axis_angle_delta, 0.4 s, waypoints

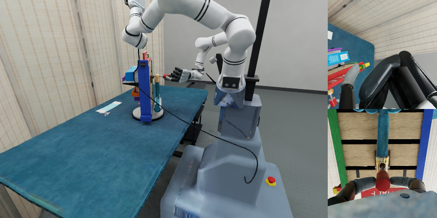R 365 -46 257, 93 37 -1, -37 93 0, 23, tips -2 96 120, -15 117 150, -15 87 76, -34 79 72, -51 80 66. L 509 47 583, 55 -72 -41, -3 -51 86, 88, tips 6 71 142, 17 150 151, 21 87 84, 37 78 73, 54 80 67. Camera 1 906 486, 34 -85 -40, -93 -37 -1

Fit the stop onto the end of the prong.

right position: 0.9 0.4 -0.1; rotation: -0.10 -0.99 -0.02 0.6; gripper: 0.0; thumb: 0.0 0.0 0.0; index: 0.0 -0.1 0.0
left position: 0.0 0.0 0.0; gripper: 8.9; thumb: 0.0 0.0 0.0; index: 0.0 -0.1 0.0; ring: 0.0 0.0 0.0
